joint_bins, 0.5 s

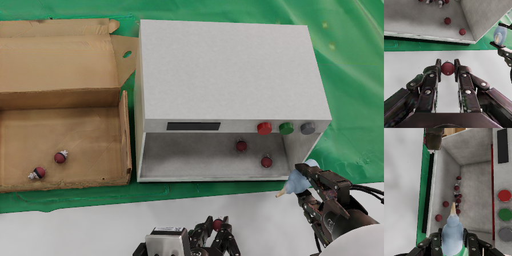R joints 5 30 -124 104 117 24 -94, 379 -134 127, 85 20 -49, 49 6 87, 37. L joints -14 -37 147 -110 -122 -32 -14, 304 16 120, 73 -42 -54, -21 -89 41, 19. Camera -3 193 886, 53 -17 -83, -8 -99 14

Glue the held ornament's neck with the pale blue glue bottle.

128 141 154 123 171 105 178 17 114 118 136 134 136 137 153 12
